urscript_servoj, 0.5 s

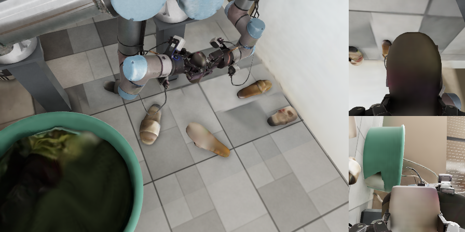R joints 183 -167 -115 -86 81 268, -170 -343 232, -19 97 13, -5 -14 99, 67. L joints -192 -163 -114 71 109 -4, -179 -328 294, 13 -90 -41, 99 12 6, 68. Camera -667 33 1003, 38 -23 -90, -38 -92 7
servoj([3.1910, -2.9101, -2.0071, -1.5047, 1.4157, 4.6694]) # right
rq_move(59) # right
servoj([-3.3526, -2.8468, -1.9956, 1.2397, 1.8982, -0.0723]) # left
rq_move(58) # left

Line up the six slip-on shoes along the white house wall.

servoj([3.1631, -2.8903, -2.0036, -1.4989, 1.3943, 4.6708]) # right
rq_move(177) # right
servoj([-3.3892, -2.8155, -2.0906, 1.2950, 1.9303, -0.0899]) # left
rq_move(0) # left
